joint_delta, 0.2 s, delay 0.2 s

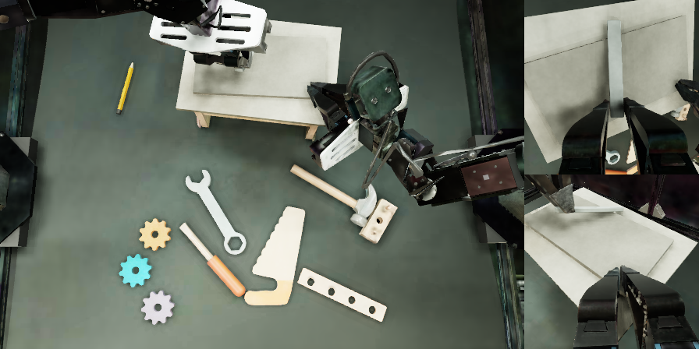R joints 7 -1 50 81 -55 -44, 128 -91 155, 73 58 -35, 62 -78 1, 0. L joints 21 10 4 -3 53 -53, 160 16 179, 9 -37 -92, -28 -90 34, 14. Camera -113 -10 711, 20 -1 -98, -1 -100 1

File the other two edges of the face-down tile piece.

R503502501503505494500 L469620328508562473486
